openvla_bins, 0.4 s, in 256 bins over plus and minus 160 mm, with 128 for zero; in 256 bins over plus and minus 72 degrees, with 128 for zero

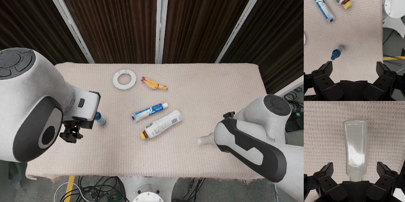R 331 144 750, 0 41 91, 15 90 -41, 85. L -222 69 555, -3 39 92, -13 91 -39, 85. Camera 841, 1 -41 -91

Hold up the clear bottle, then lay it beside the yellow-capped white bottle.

128 130 133 128 127 128 255 128 128 128 128 128 128 255
